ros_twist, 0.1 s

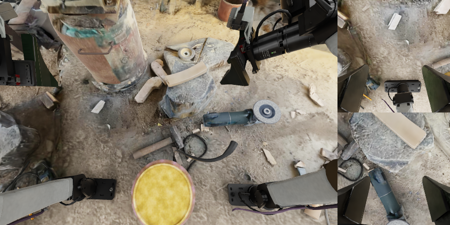R 374 -163 245, 19 69 -70, 93 -35 -9, 87. L 280 351 309, 47 -1 -88, -1 -100 0, 87. Camera 93 2 608, 35 3 -94, 3 -100 -2

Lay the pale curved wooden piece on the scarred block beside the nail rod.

right_twist: {linear: {x: 0.049, y: 0.095, z: -0.041}, angular: {x: 0.16, y: -0.13, z: 0.55}}
right_gripper: {position: 0.087}
left_twist: {linear: {x: 0.000, y: 0.000, z: 0.000}, angular: {x: 0.00, y: 0.00, z: 0.00}}
left_gripper: {position: 0.087}
